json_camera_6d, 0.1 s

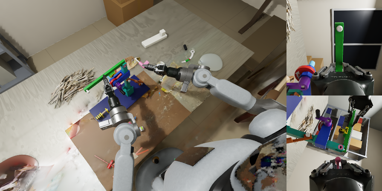R 5 -152 779, -96 -24 14, -11 -15 -98, 16. L -187 -85 723, -40 -82 40, -1 -43 -90, 20. Camera 960, 0 -44 -90
{"right": {"position": [0.005, -0.152, 0.779], "rotation": [-0.254, 0.960, -0.120, -0.108, -0.152, -0.983], "gripper": 0.016}, "left": {"position": [-0.187, -0.085, 0.723], "rotation": [-0.915, 0.369, -0.161, -0.014, -0.429, -0.903], "gripper": 0.020}}

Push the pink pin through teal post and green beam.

{"right": {"position": [-0.008, -0.132, 0.755], "rotation": [-0.293, 0.930, -0.222, -0.095, -0.260, -0.961], "gripper": 0.000}, "left": {"position": [-0.186, -0.082, 0.730], "rotation": [-0.917, 0.366, -0.160, -0.016, -0.433, -0.901], "gripper": 0.000}}
